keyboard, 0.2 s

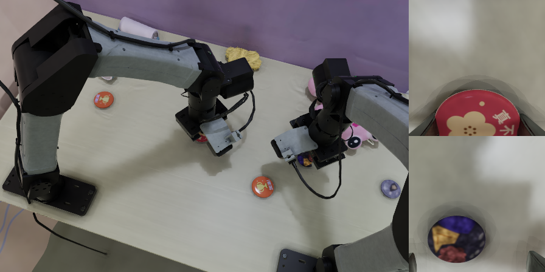R 253 670 296, 0 100 3, -39 -3 92, 72. L 9 696 354, 1 100 1, -79 1 -61, 50. Camera 711, 2 90 44, 100 -2 0

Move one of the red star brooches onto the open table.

R> d1 f11 x1 L> x5
